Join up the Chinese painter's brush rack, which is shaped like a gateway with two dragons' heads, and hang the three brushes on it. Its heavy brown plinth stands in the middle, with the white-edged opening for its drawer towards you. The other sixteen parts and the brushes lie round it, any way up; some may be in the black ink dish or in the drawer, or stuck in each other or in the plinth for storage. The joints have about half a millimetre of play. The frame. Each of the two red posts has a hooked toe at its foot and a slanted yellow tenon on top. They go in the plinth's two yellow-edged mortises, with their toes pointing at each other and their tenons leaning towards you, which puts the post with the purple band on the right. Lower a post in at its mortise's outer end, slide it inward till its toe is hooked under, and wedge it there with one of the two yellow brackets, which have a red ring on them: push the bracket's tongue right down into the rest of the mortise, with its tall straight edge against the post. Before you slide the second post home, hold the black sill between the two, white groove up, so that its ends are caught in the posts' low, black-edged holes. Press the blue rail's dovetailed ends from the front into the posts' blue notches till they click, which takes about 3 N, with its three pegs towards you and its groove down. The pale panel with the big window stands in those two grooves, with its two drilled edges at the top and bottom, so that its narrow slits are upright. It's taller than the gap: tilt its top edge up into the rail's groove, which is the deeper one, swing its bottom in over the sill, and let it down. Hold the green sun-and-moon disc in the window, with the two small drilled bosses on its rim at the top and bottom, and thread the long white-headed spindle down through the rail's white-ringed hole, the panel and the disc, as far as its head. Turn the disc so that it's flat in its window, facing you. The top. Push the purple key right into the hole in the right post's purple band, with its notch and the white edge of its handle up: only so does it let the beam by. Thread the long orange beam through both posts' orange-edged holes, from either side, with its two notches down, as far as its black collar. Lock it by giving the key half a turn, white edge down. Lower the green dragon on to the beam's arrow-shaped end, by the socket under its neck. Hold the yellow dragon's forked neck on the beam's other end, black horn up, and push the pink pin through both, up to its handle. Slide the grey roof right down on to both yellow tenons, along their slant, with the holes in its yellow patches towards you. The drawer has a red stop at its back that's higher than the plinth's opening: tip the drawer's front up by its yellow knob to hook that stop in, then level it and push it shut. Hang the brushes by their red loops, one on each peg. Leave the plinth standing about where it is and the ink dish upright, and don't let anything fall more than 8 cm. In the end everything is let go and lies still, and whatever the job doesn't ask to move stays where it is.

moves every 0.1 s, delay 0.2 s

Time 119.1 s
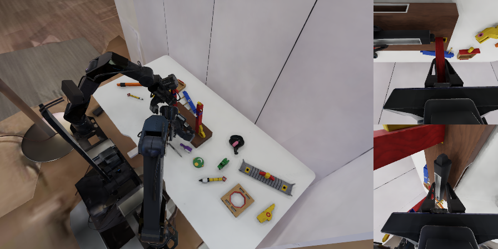C555 R494710399534567566447571454025 L483701426540586532436501577020

L497500501
L497500501
L497500501
L498500501
L498500501
L498500500
L498500500
L498501500
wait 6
R504502504
R509503507
R511503509500500501490
R510505508
R508503507
